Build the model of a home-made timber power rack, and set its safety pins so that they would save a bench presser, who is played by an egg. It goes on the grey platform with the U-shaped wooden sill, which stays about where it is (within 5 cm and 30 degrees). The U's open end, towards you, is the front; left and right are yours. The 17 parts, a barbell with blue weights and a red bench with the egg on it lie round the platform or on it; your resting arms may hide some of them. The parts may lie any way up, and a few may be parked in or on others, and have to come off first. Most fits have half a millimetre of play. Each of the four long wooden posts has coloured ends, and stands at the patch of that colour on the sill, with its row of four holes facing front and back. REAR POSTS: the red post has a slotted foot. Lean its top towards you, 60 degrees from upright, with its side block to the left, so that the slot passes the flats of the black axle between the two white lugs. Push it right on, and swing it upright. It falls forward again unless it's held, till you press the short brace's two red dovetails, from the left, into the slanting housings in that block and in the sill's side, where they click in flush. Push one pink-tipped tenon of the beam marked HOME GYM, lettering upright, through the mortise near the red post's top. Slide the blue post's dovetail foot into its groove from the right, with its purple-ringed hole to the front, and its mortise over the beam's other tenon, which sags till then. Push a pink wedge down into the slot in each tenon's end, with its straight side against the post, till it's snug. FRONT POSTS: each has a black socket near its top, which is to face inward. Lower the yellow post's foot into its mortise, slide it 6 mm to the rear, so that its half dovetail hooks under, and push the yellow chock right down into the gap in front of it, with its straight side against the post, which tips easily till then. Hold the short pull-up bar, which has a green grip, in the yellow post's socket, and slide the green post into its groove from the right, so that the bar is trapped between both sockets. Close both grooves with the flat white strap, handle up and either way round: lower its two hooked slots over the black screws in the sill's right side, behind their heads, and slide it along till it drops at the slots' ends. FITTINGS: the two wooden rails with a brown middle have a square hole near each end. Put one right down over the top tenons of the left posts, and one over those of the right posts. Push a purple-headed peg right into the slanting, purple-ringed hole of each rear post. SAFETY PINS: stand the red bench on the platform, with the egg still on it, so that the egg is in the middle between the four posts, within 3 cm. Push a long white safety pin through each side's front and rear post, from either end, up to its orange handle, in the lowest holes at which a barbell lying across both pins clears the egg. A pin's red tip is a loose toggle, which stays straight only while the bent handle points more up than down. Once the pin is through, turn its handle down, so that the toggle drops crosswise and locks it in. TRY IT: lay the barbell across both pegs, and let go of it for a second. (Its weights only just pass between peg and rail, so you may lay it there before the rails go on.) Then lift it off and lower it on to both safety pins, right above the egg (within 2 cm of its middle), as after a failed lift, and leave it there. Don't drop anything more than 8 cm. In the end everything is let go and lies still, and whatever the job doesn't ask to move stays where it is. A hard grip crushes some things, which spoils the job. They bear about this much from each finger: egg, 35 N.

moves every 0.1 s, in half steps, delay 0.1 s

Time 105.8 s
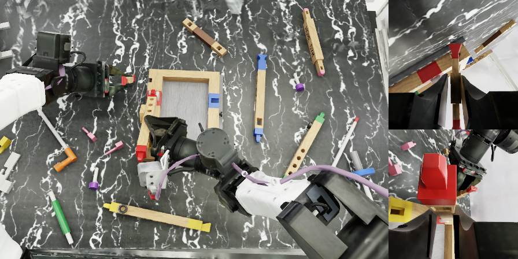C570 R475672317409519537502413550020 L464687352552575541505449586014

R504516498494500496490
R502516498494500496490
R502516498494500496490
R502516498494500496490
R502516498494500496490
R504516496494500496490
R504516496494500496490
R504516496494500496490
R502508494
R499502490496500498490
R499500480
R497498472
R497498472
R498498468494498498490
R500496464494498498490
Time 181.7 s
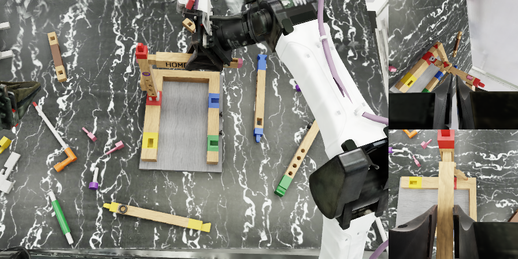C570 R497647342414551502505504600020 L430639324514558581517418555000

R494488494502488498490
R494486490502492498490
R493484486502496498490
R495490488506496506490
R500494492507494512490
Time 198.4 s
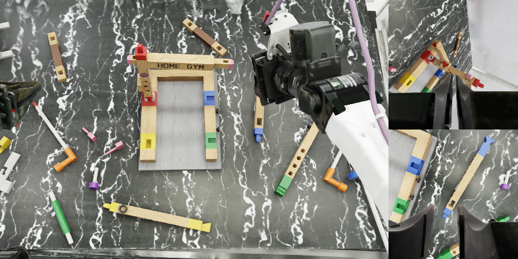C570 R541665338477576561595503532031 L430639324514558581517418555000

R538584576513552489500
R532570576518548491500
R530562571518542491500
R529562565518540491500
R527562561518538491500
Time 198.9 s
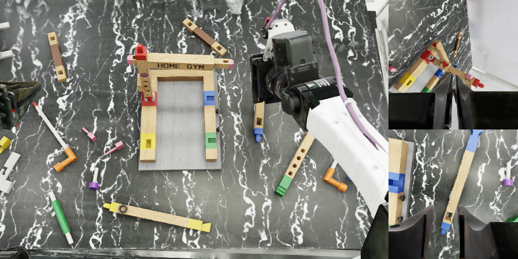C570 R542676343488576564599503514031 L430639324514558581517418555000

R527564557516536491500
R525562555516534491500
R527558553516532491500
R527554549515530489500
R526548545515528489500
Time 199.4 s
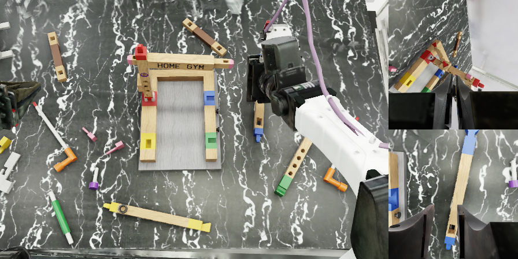C570 R542683346494575565600505503031 L430639324514558581517418555000

R526546543515526489500
R526546541513524489500
R526546539513524489500
R528546539511524489500
R528542537511522487500
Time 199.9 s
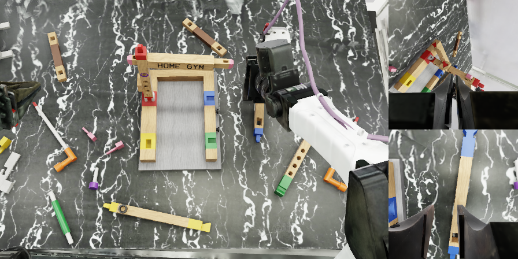C570 R541687348497575567600506498031 L430639324514558581517418555000

R528536535511520487500
R530530533513518487500
R528526533513516487500
R528526531513516487500
R529526529511516487500
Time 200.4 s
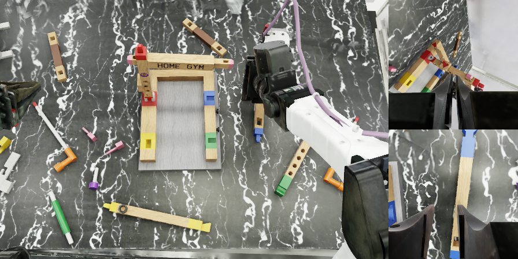C570 R541688349498574567600506496031 L430639324514558581517418555000

R527524527509514488500
R523514523509512490500
R517496521512510491500
R513484519512508495500
R507484514508504498500
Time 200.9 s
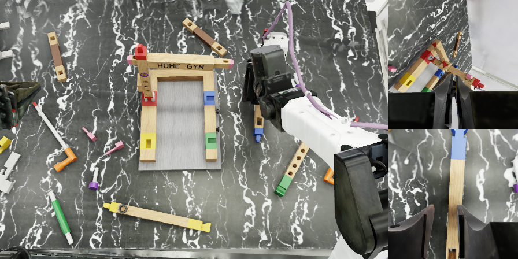C570 R544692351506572569600501490031 L430639324514558581517418555000

R502490508
R500494502
R500496500
R498496500
R498496500
R498496500
hold
R498496500
R498496500
R498496500
R498496500
R496496500500498500520
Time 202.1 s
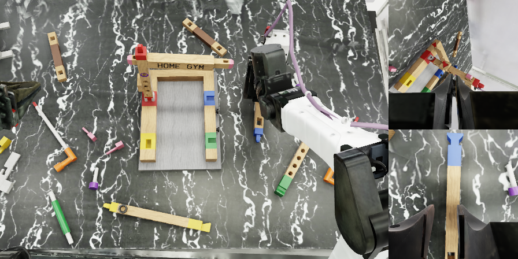C570 R545692352507571570599500489031 L430639324514558581517418555000

R496496500500498500520
R496496500500498502515
R498496502
R498494502
R498494502
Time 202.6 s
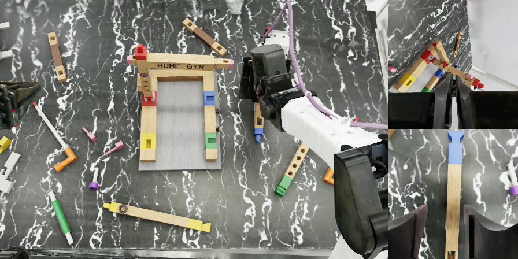C570 R545692351506572569600501490050 L430639324514558581517418555000

R498494504
R506500510502502500500
R515508515
R521518519502504500500
R523526521
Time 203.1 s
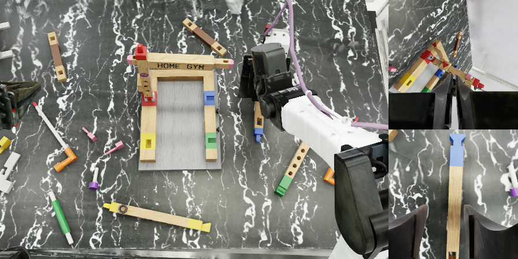C570 R545691352506571570599502490050 L430639324514558581517418555000

R521528519
R511532517
R507534516
R505532518
R507532518
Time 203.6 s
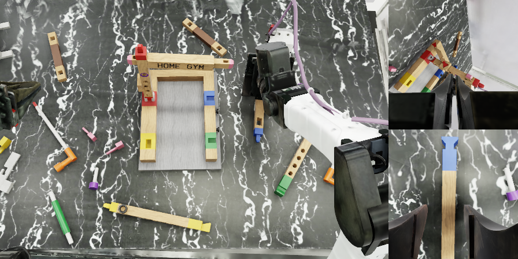C570 R547694354507571570599502489050 L430639324514558581517418555000

R507532520
R509530518
R507526516
R507522512
R507518512
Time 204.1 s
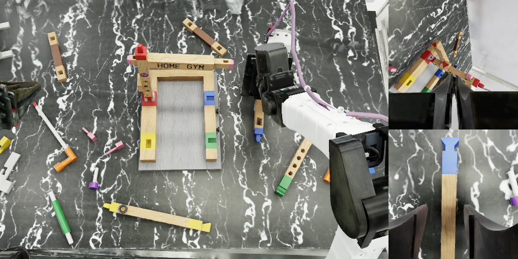C570 R547696355507571570599502489050 L430639324514558581517418555000

R506518510
R506518510
R506518506
R504512504
R502504502
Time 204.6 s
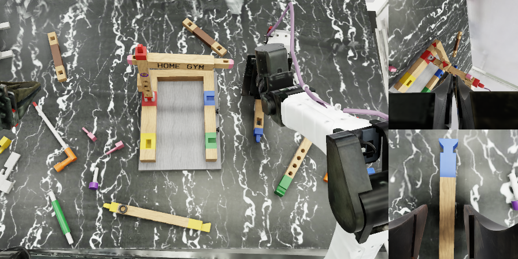C570 R548699356507571570599501489050 L430639324514558581517418555000

hold
hold
hold
hold
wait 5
R500500498498502500460
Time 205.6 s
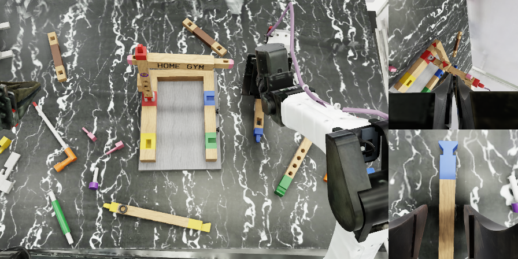C570 R548698357507571571599501489045 L430639324514558581517418555000

R500502496498502500460
R500500498498502500469
R500502496498502500490
R500500498498502500490
R500500498500502500490
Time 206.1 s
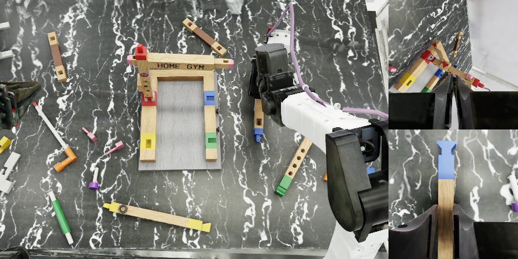C570 R548698356507571570599502488020 L430639324514558581517418555000

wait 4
R498480498
R496460498500498500490
R496436498500500502490
R496414500
R486402501497504516490
R476394505496508530490
R474410497490514543490
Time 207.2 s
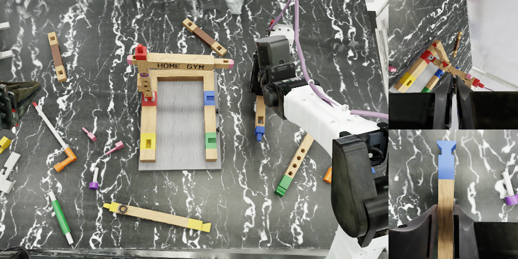C570 R546690357506574567599504486020 L430639324514558581517418555000

R477432483484516549490
R486450467478518549490
R490456462477518551490
R488448463479520551490
R486438465481520551490
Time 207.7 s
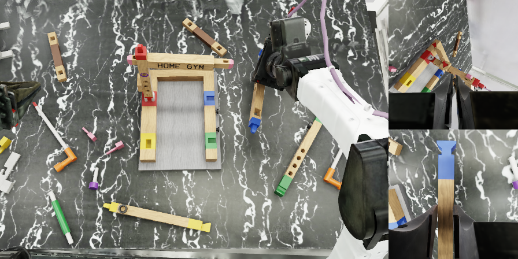C570 R546685353496583556592524471020 L430639324514558581517418555000

R484434467481522551490
R484432465481522551490
R484436465479522551490
R484440463478522549490
R482440463476522549490
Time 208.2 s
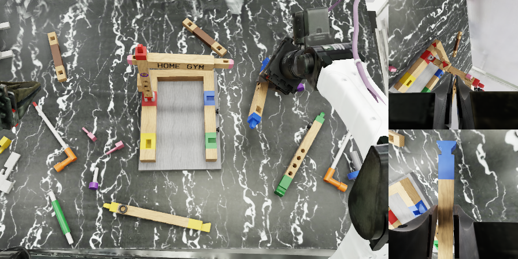C570 R546680347483588545578540451020 L430639324514558581517418555000

R478442463476522549490
R476442465476522547490
R476444469474524547490
R477446471472524547490
R477450473472524547490
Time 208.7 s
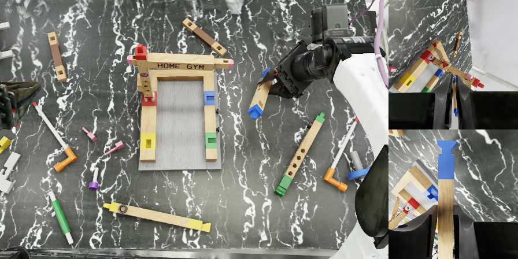C570 R545675343470589534558546432020 L430639324514558581517418555000

R475460475468524548490
R475470475466524546490
R471478479464524546490
R471486483460524546490
R469494486458526544490
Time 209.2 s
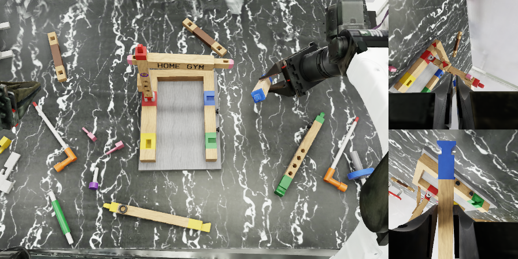C570 R543671340457586526536543417020 L430639324514558581517418555000

R469496490458526544490
R470496492460524542490
R470494496462522540490
R470496498464520538490
R468498496464518536490
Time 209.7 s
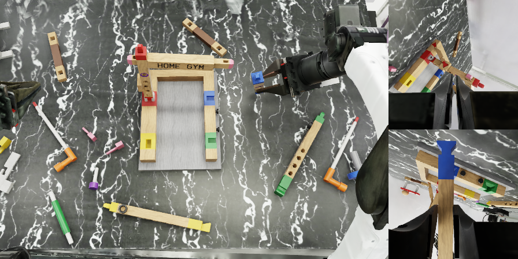C570 R540674341446583516516528405020 L430639324514558581517418555000

R464502496464518534490
R462504498464518534490
R458506500466516532490
R456506500469514530490
R458502498473512527490
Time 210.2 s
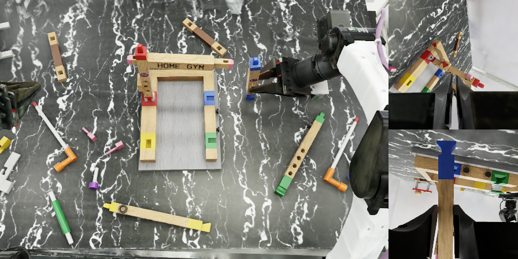C570 R536678342438578508502512401020 L430639324514558581517418555000

R460496496479508523490
R462490496485504521490
R464490498489502519490
R464490498491502518490
R462490498491502518490
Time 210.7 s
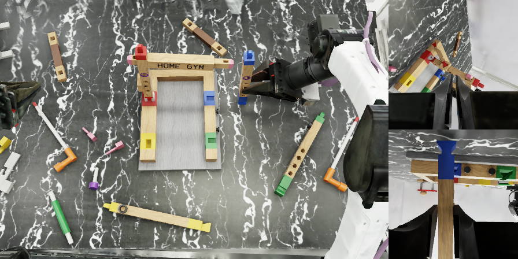C570 R532680342436576505497503400020 L430639324514558581517418555000

R462490498493502518490
R468492498493500518490
R474492495495500516490
R480492495495500516490
R482490495495500514490
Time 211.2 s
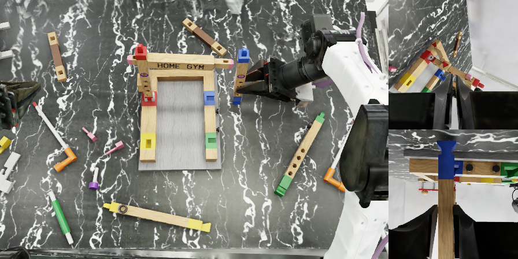C570 R530680343435576505496502400020 L430639324514558581517418555000

R482490493495498514490
R482490491495498514490
R484492491497498514490
R488492493497498510490
R492496492496498508490
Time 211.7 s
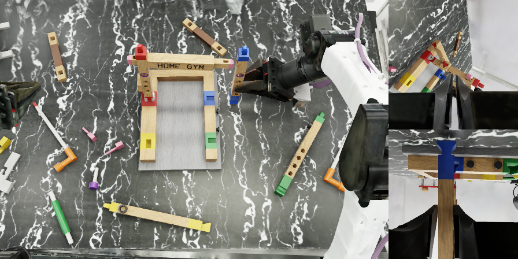C570 R528679343431572504496502400020 L430639324514558581517418555000

R496500494
R500504494
R502504496
R502502496
R502502496
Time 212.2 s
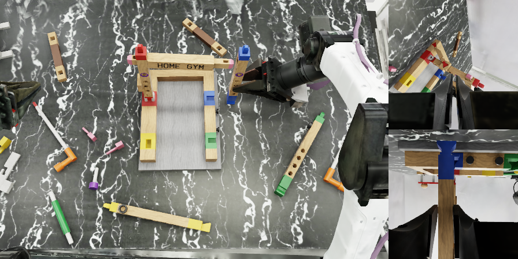C570 R527678342429571503496500400020 L430639324514558581517418555000

R502502498
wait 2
R498502496
R494504492500496498490
R494504492
R494504490
R498504494
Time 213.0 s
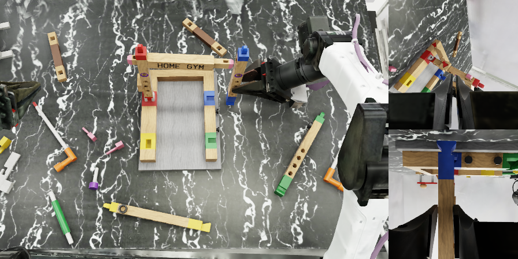C570 R527679342429571502497500400020 L430639324514558581517418555000

R500504496
R502504496
R502504496
R502504496
R502504496
R502504498
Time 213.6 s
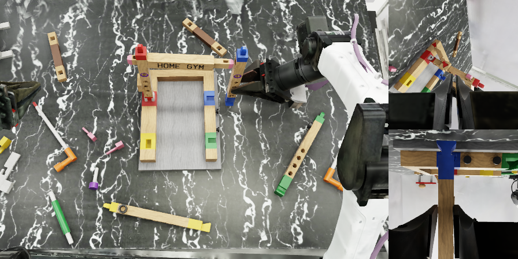C570 R526679341429571501498500400020 L430639324514558581517418555000

hold
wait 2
R496500498
R490500497500498498490
R488500495
R488498497500496498490
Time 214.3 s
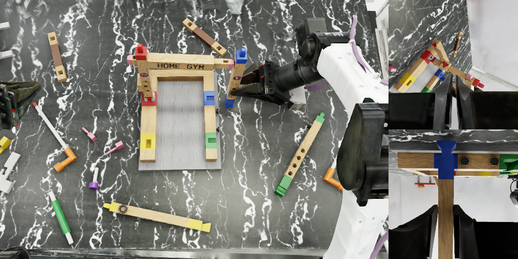C570 R525679340429571500499499400020 L430639324514558581517418555000

R492498498
R496496500
R496496502
R498498502
R496498506
R493498510504502498490
R493498510
R492498508
R492498506
R492498506
R492498506
R492498506
R494498506
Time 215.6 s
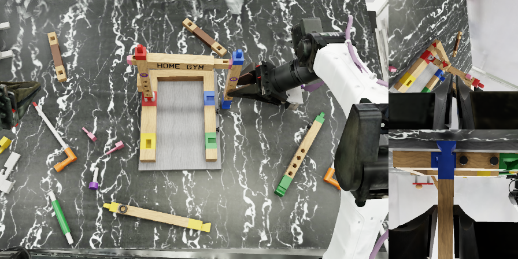C570 R524679340429571500499499400020 L430639324514558581517418555000

R494500504
hold
hold
hold
hold
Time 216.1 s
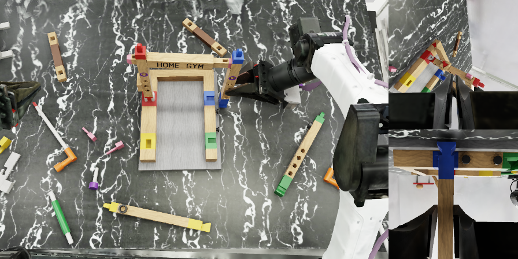C570 R523679341429571500499499400020 L430639324514558581517418555000

hold
hold
hold
hold
hold
hold
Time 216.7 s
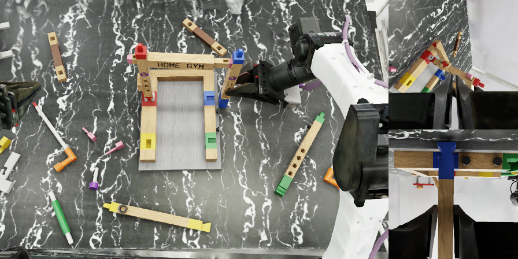C570 R523680341430572501499500400020 L430639324514558581517418555000

R510496499500500494490
R518496499499502490490
R520496499499502488490
R518494499499502490490
R512494501500502494490
R504494502
R498494504
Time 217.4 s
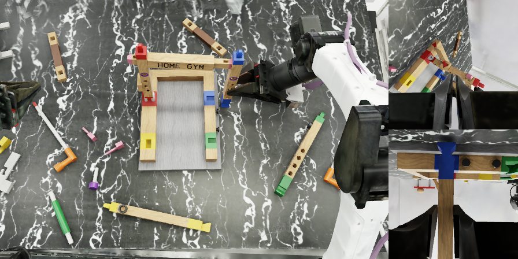C570 R524680341433574501499501400020 L430639324514558581517418555000

R498494504
R498494504
R498494504
R498494506
R498494504
R498494502
R496494502
R496494502
R496494502
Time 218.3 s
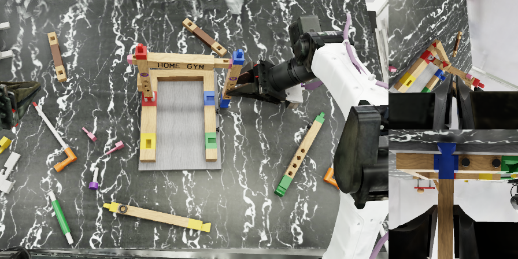C570 R524680341433574501498500400020 L430639324514558581517418555000

R498494502
R498494504
R498494504
R498494504
R500494504
R500494502
R500496502
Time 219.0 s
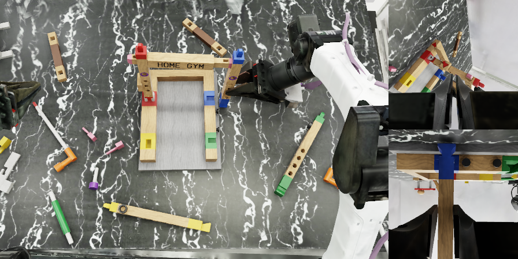C570 R524680341434575501498500400020 L430639324514558581517418555000

R498496500
hold
hold
hold
R508496500500498496490
R516496499500500492490
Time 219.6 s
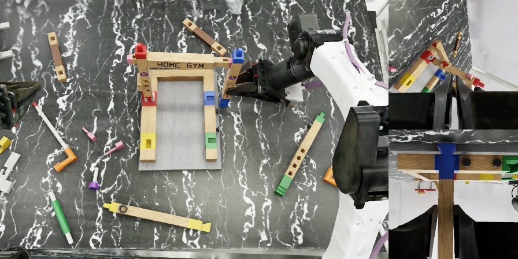C570 R524679341435576501498499400020 L430639324514558581517418555000

R518498499500500492490
R514500499
R510500501
R504498504
R498498506504498500490
